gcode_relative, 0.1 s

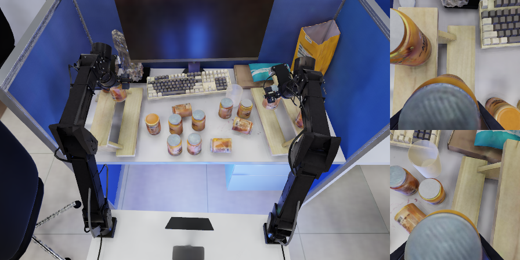R 486 -322 219, 54 20 -82, 36 -93 1, 63. L 497 321 224, 49 5 -87, 8 -100 -1, 63. Camera -181 -23 925, 56 2 -83, 4 -100 1

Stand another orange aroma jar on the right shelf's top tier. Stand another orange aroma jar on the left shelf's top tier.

T1 G91 G1 X0.2 Y-25.6 Z0.7 A-0.1 B0.0 C-2.9 S22.7
T2 G91 G1 X0.8 Y15.5 Z-1.6 A0.1 B-0.1 C1.1 S22.1
